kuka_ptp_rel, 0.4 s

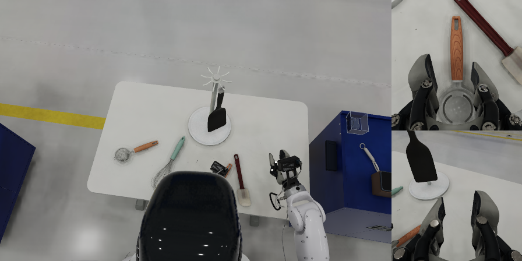R joints -97 -60 99 -115 -57 -15 15, 462 -287 256, 93 33 -17, 34 -94 0, 38. L joints 77 -97 -50 -87 96 10 -42, 406 -91 61, 65 -37 -67, -50 -87 0, 48. Camera 78 -8 1292, 41 3 -91, 7 -100 0

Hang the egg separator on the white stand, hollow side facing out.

R: GRIP(38.5)
L: PTP_REL {A1 -6.17, A2 -4.90, A3 -1.08, A4 5.61, A5 0.57, A6 -0.04, A7 -15.03}
L: GRIP(42.3)
